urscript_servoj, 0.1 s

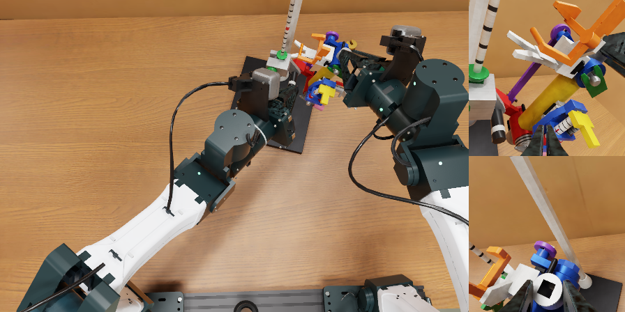R joints 8 70 65 -14 -14 20, 396 -162 357, 89 35 -31, 21 -89 -40, 23. L joints -42 87 54 25 2 -24, 362 -73 300, 72 -68 -12, -58 -70 42, 4. Camera 34 43 928, 32 -1 -95, -3 -100 0
servoj([0.1318, 1.2216, 1.1301, -0.2375, -0.2493, 0.3523]) # right
rq_move(192) # right
servoj([-0.7250, 1.5133, 0.9479, 0.4426, 0.0337, -0.4220]) # left
rq_move(245) # left

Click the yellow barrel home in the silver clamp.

servoj([0.1809, 1.2946, 1.2046, -0.3420, -0.1453, 0.2236]) # right
rq_move(255) # right
servoj([-0.6962, 1.4918, 1.0207, 0.3893, 0.1051, -0.6575]) # left
rq_move(246) # left
